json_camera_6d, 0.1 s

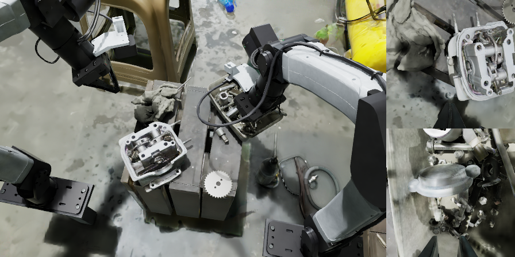R 134 -31 737, -14 39 91, 81 -47 33, 17. L -167 -88 643, 45 51 73, 31 68 -66, 0. Camera 720, -1 -45 -89
{"right": {"position": [0.134, -0.031, 0.737], "rotation": [-0.562, -0.788, 0.251, 0.815, -0.474, 0.334], "gripper": 0.017}, "left": {"position": [-0.167, -0.088, 0.643], "rotation": [0.840, -0.521, -0.149, 0.306, 0.683, -0.663], "gripper": 0.000}}

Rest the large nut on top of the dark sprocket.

{"right": {"position": [0.127, -0.020, 0.739], "rotation": [-0.584, -0.773, 0.249, 0.790, -0.469, 0.394], "gripper": 0.018}, "left": {"position": [-0.167, -0.088, 0.643], "rotation": [0.841, -0.520, -0.150, 0.306, 0.685, -0.662], "gripper": 0.000}}
